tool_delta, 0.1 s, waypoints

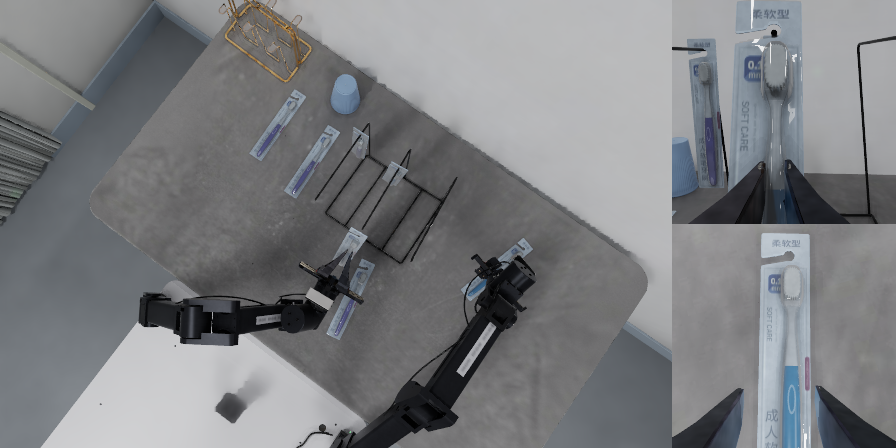R 413 1143 -15, 36 88 30, 64 0 -77, 37. L 22 1024 29, 50 -21 84, 86 2 -51, 9. Camera 1214, -1 100 10, 100 1 0

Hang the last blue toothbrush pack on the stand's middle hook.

R504506524500501500498 L500500508499501499491
